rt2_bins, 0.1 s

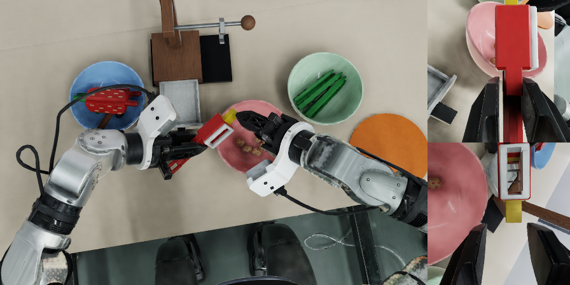R 304 -49 124, 55 56 -61, 35 51 78, 35. L 284 35 88, 5 -87 -48, -83 -31 46, 15. Camera 146 27 816, 19 -2 -98, -12 -99 0

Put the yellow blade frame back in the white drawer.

0 128 128 128 128 127 128 142 128 128 128 128 128 128 255
